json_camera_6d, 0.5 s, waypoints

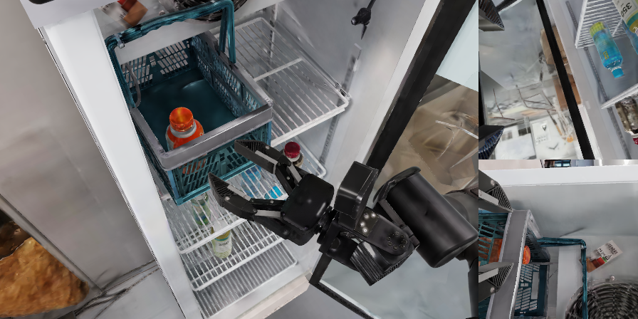R -20 5 575, -83 -47 31, 56 -69 46, 63. L 27 395 876, 71 -37 60, 42 -46 -78, 106. Camera 1177, 0 -56 -83
{"right": {"position": [-0.020, 0.005, 0.575], "rotation": [0.000, -0.556, -0.831, 0.564, -0.687, 0.459], "gripper": 0.063}, "left": {"position": [0.027, 0.395, 0.876], "rotation": [-0.565, -0.806, 0.176, 0.418, -0.464, -0.781], "gripper": 0.106}}

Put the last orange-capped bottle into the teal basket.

{"right": {"position": [-0.020, 0.050, 0.642], "rotation": [-0.041, -0.589, -0.807, 0.615, -0.652, 0.444], "gripper": 0.064}, "left": {"position": [0.027, 0.395, 0.876], "rotation": [-0.565, -0.806, 0.176, 0.418, -0.464, -0.781], "gripper": 0.106}}
